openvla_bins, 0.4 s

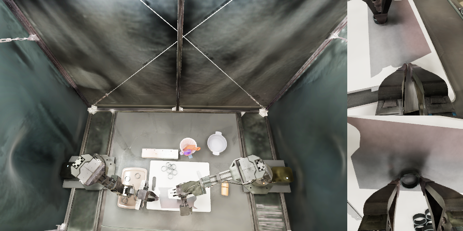R 43 440 1135, -2 45 89, -99 9 -7, 31. L -94 467 1128, 85 37 37, -19 88 -44, 0. Camera 1234, 0 -45 -89

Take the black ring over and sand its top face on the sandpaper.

138 126 128 128 128 128 53 128 128 127 128 128 128 0
